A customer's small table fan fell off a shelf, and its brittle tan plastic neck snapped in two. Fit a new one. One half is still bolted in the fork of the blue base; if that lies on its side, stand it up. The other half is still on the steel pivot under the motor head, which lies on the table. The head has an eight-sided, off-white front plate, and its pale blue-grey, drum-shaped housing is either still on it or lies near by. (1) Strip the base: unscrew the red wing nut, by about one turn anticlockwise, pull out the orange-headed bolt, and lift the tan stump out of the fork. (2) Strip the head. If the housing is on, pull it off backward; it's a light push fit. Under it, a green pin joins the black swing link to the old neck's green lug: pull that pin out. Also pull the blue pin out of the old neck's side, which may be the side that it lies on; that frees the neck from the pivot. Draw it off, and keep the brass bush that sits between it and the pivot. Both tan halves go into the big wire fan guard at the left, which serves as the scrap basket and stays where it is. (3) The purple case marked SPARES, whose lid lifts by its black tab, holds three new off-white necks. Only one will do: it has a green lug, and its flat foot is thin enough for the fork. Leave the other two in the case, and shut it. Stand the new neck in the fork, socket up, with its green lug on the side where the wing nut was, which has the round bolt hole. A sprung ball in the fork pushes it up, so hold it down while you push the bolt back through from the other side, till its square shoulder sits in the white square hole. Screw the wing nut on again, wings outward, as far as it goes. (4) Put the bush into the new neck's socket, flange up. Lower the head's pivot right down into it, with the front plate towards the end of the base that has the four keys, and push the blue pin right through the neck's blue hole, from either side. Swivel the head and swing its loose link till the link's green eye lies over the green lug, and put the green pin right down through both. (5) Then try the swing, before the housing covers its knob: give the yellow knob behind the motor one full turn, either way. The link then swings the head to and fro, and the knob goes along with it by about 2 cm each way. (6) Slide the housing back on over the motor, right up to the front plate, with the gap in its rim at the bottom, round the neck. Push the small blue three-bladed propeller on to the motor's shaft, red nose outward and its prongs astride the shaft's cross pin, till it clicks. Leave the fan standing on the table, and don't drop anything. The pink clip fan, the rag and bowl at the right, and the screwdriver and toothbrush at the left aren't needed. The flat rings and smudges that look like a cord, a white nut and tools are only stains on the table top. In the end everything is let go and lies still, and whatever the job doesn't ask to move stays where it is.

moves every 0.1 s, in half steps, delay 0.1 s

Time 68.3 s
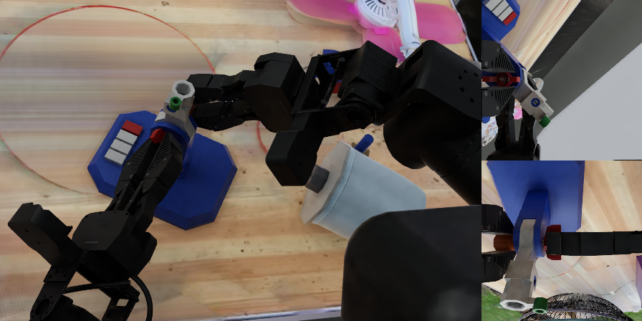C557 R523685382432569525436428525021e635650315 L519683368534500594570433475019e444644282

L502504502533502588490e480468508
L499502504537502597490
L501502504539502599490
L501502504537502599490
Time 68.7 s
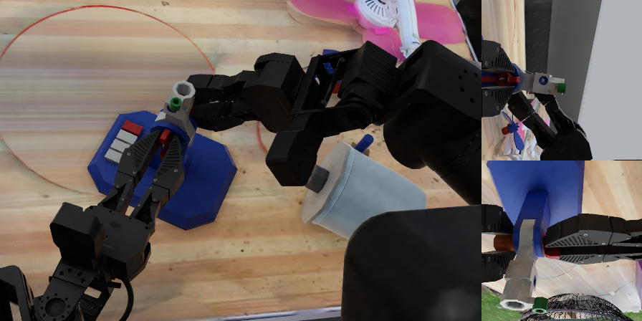C557 R523685382432569525436428525021e635650315 L519683368535499594594496465019e441637285

L502502502532500592490
L500502502531500587490
L500502502530502585490
L500502502529500580490
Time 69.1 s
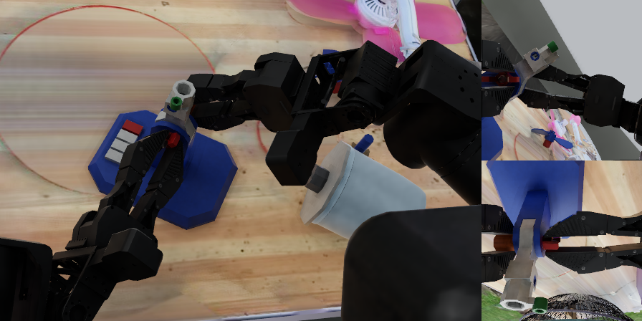C557 R523685383432569525436428525021e635650315 L519683368536499593574561472018e436625289

L500502500527500578490
L500502500527500578490
L500502502528500576490
L500502500528500576490
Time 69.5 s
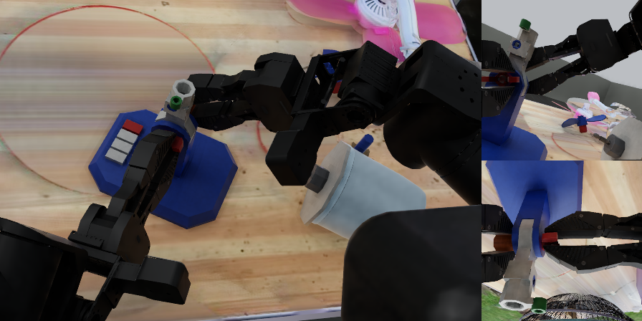C557 R523685383432569525436428525021e635650315 L519683368536499593528596490018e438617294

L500502500528500576490e538494541
L500500502528500576490e546502543
L500500502522500565490
L500500502519500553490
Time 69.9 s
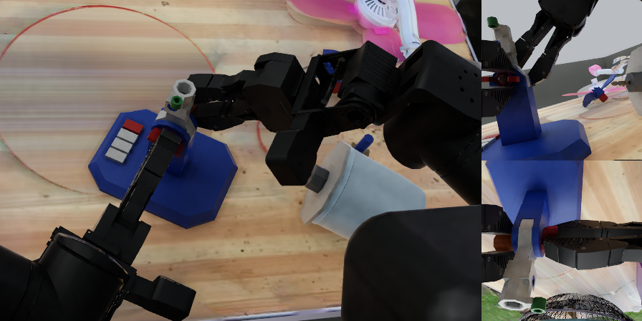C557 R523685383432569525436428525021e635650315 L519683369536500593475596510019e446616303

L500502500510500529490
L500502500504500509490
hold
hold
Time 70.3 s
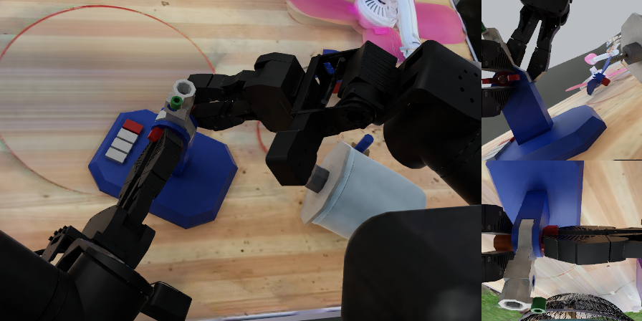C557 R523685383432569525436428525021e635650315 L519683368536500593458590516019e451617307

hold
hold
R500500500500500500524 L500500502500500500532
R500500500500500500524 L500500502500500500532
R511490498500500500520 L496500489500500500526
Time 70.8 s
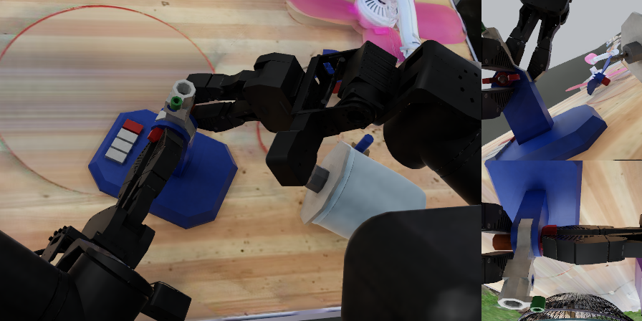C557 R522685382432569525436428525030e636650315 L519683369535500594458589516031e451618307

R521482497500500500508 L491500477500500500511
R552462489495506503500 L472494463492494490500
R576450480488510506500 L457486455486486480500
R605446473473520510500 L437466469474472459500
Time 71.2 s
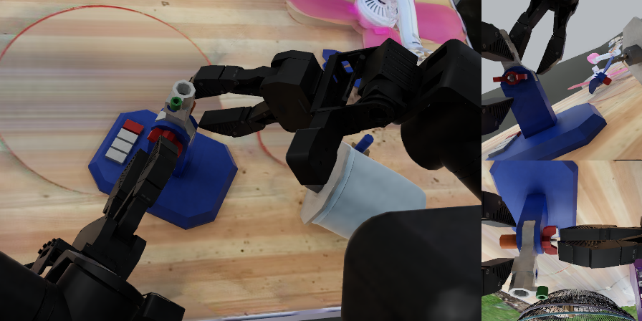C557 R528679379431568523438427528043e642649312 L515682364532502595461591512049e446617302

R624448469462528516500 L426452483466460443500
R637464466456538513500 L419442494465454437500
R641482465451544507500 L421444494467454437500
R627500463454544502511 L421448496467456437500
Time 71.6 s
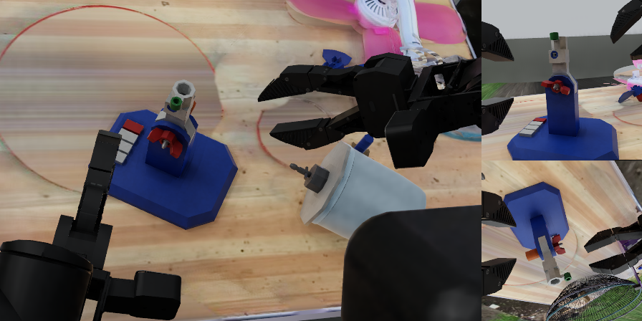C557 R552669372428567519455434560043e659644299 L499676359508520598499598480049e430613283

R618514467457544498511 L421450496467456437500
R597524471464540496530 L418452498469454438491
R581530477469536493525 L420454502471454440491
R572532480471534493539 L415462503470454442479
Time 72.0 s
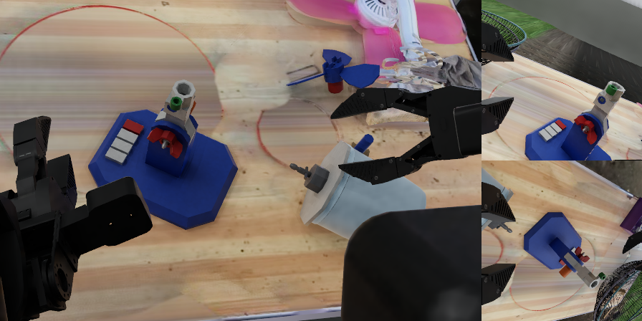C557 R573672366434573519477456587063e671638285 L482671356491548587550578462046e421607261

R572534480471534493528 L410466506470452442483
R581546477465540490529 L408476506470452442482
R588558475461544489517 L406480505468452441489
R593570472460548487510 L409488502469454446493
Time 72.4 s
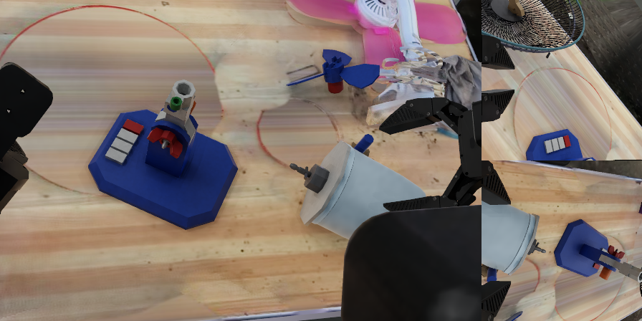C557 R588680361443580517500479598100e673637278 L467669354492573568588537470025e419603248

R595578470456550486500 L413490505472456451500
R571560477468538489500 L436496502480468463500
R550540487479526493500 L452496505487478476500
R526520496491512496500 L476496486492490488500
